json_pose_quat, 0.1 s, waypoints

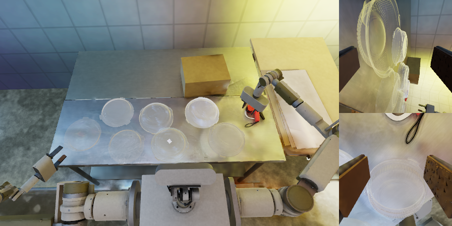R 560 -444 219, 7 -7 -99, -74 -68 0, 58. L 350 697 118, 86 -40 -31, 27 -14 95, 83. Camera -94 34 1317, 51 0 -86, -2 -100 -2
{"right": {"position": [0.560, -0.444, 0.219], "rotation": [0.019, 0.915, -0.401, 0.047], "gripper": 0.058}, "left": {"position": [0.350, 0.697, 0.118], "rotation": [0.494, 0.683, 0.433, 0.320], "gripper": 0.083}}

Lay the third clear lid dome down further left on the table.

{"done": true}
